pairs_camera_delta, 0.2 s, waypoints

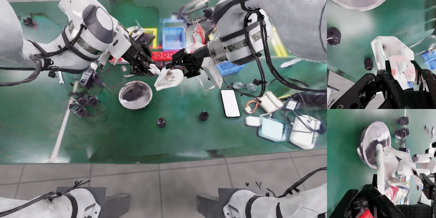R 35 -156 649, -82 25 52, -57 -38 -73, 66. L -46 -160 643, 58 36 73, 27 -93 25, 36. Camera 722, -1 -44 -90

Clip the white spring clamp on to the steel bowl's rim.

R: position x=+0 y=+0 z=+0 rotation rx=+0.1 ry=+0.0 rz=-0.1 grip=-6 | L: position x=+1 y=+0 z=+0 rotation rx=-0.1 ry=+0.0 rz=+0.0 grip=-36
